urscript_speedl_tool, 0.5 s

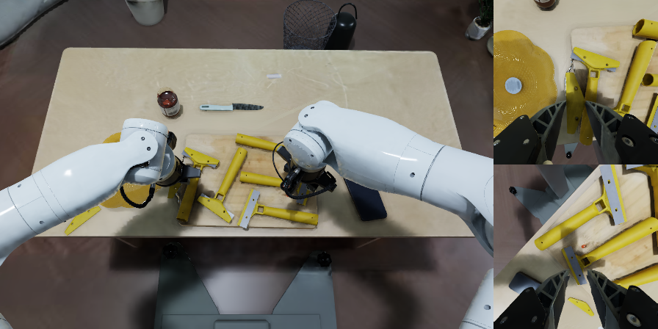R 150 759 268, 7 100 -1, -76 6 65, 27. L -160 774 276, 5 99 16, 100 -3 -9, 30. Camera 851, 2 93 38, 100 -2 0

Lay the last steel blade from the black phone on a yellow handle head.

speedl(in_tool([-0.104, -0.051, 0.021, -0.04, 0.02, 0.31]), a=5) # right
rq_move(168) # right
speedl(in_tool([-0.023, 0.105, -0.007, -0.06, 0.01, 0.12]), a=5) # left
rq_move(172) # left
